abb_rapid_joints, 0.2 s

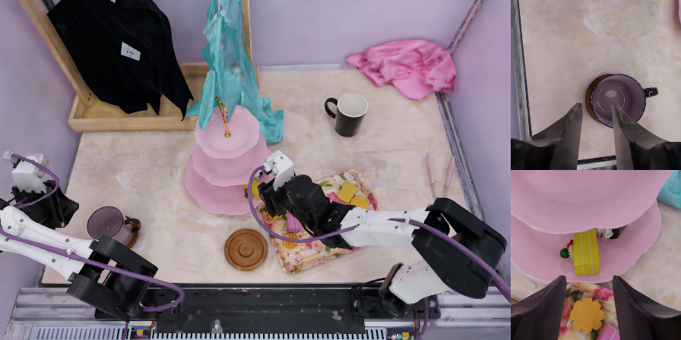R joints 54 81 30 27 14 5, 259 -15 97, 71 58 -39, 63 -77 1, 46. L joints 68 62 61 -73 52 64, 175 432 206, 79 -13 -60, -11 -99 8, 29. Camera -180 -23 954, 50 4 -86, 1 -100 -5
T_ROB_R: MoveAbsJ [53.8,81.3,30.3,27.4,13.6,4.7], vmax, fine, tool0;
T_ROB_R: g_MoveTo 46.4;
T_ROB_L: MoveAbsJ [67.8,62.4,61.1,-72.7,51.5,63.7], vmax, fine, tool0;
T_ROB_L: g_MoveTo 29.4;

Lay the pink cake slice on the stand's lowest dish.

T_ROB_R: MoveAbsJ [66.3,72.2,24.4,12.7,45.0,23.0], vmax, fine, tool0;
T_ROB_R: g_MoveTo 59.4;
T_ROB_L: g_MoveTo 29.8;
